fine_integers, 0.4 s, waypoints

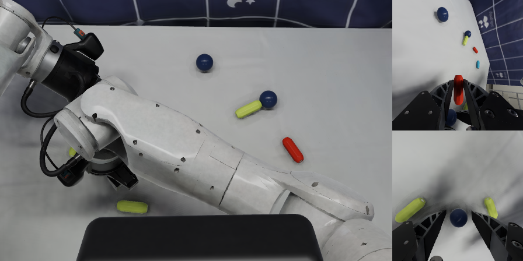R 371 158 24, 13 12 -98, 69 70 18, 52. L 452 121 71, -22 -78 -59, -45 -45 77, 18. Camera -1 4 867, 47 0 -88, 1 -100 1
37076,15765,2429,11684,28298,2489,5150,45177,12122,7062,21035,-6436,235,1763

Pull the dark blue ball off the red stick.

36573,15712,6140,10671,28554,2448,5172,45193,12108,7063,21020,-6450,249,0
